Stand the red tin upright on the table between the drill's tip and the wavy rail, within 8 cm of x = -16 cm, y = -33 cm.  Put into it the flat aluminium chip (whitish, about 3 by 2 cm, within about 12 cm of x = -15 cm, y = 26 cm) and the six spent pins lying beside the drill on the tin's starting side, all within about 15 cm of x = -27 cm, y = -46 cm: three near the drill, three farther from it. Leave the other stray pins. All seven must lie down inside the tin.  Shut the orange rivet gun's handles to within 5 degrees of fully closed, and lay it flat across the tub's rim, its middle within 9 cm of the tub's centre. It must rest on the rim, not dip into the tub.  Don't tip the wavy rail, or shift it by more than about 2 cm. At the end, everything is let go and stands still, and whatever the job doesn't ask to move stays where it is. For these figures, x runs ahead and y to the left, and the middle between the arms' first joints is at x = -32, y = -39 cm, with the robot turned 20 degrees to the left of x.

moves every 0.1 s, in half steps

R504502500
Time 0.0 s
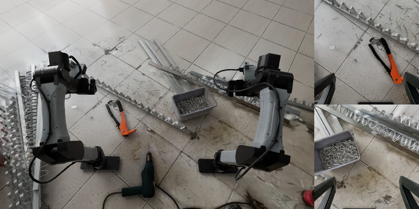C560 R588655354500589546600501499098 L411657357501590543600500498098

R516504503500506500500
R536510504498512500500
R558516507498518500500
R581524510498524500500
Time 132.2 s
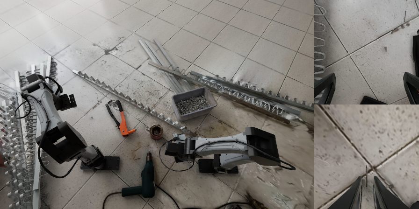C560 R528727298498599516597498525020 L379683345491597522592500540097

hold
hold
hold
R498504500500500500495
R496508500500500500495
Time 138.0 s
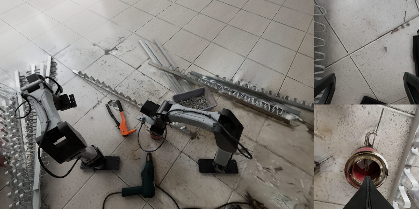C560 R496709328487599507537498593000 L379683345491597522592500540097

R496502498
R496502498
R496502498
R496502498
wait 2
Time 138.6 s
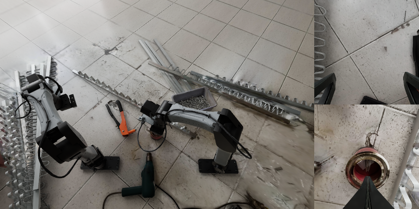C560 R495709327486599506537500593000 L379683345491597522592500540098

hold
hold
hold
R506490496500504500521
R514482489500510500521
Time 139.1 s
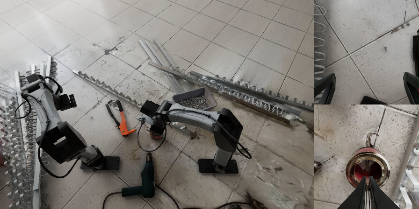C560 R496709327486599505537500593013 L379683345491597522592500540098

R527486475500520500513
R540490462502530502500
R554496453502540502500
R552498451504544502500
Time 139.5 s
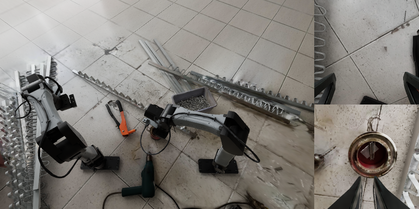C560 R501709322488599504546502589020 L379683345491597522592500540098

R546500458506546504500
R546504462508548504500
R546506464508548504500
R546506466508548504500
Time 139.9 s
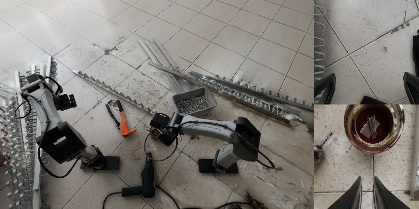C560 R508710314490599507562501578020 L379683345491597522592500540098

R545506468508548504500
R545506468508546504500
R545508470508546502500
R545510470508546502500
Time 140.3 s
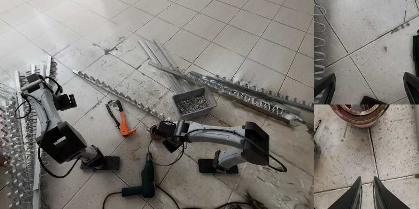C560 R515712307492599509576500565020 L379683345491597522592500540098

R545516474508546502500
R545522476508546502500
R541530478508546502500
R535536482508546502500
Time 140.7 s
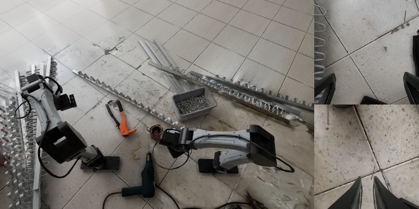C560 R522717301495599511588499548020 L379683345491597522592500540098

R524526493510536504500
R518524497510532504500
R514520501510530506500
R516524499510528506500
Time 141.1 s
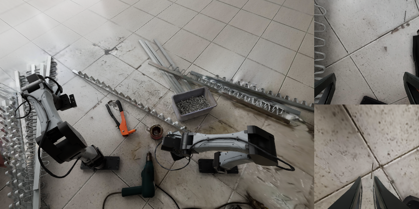C560 R524721298497599511593498536020 L379683345491597522592500540098

R516520501510524504500
R512516503510518504500
R508514508510512504500
R508518508510508504500
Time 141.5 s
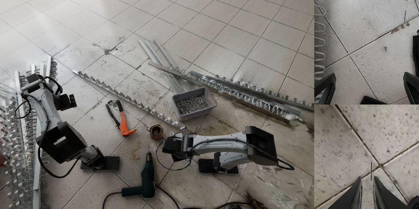C560 R525723298497599512596499529020 L379683345491597522592500540098

R510520508510506502500
R510520508510504500500
R508516508510504500500
R510512508508504500500
